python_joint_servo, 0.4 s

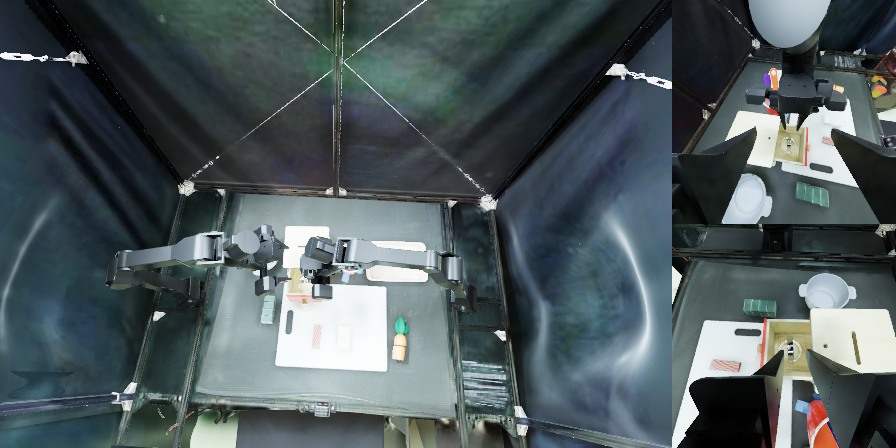R joints 2 115 107 -49 -6 -9, 50 51 173, -3 55 -83, 100 5 -1, 25. L joints -1 72 79 -49 0 -1, 47 111 290, 10 -74 -67, -99 -15 1, 86. Camera -237 -34 1233, 40 1 -92, 2 -100 0
right.servo_j([0.030, 2.008, 1.870, -0.851, -0.109, -0.151])
right.gripper.move(0.025)
left.servo_j([-0.011, 1.262, 1.387, -0.858, -0.006, -0.016])
left.gripper.move(0.086)

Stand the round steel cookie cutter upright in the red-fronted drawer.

finish()
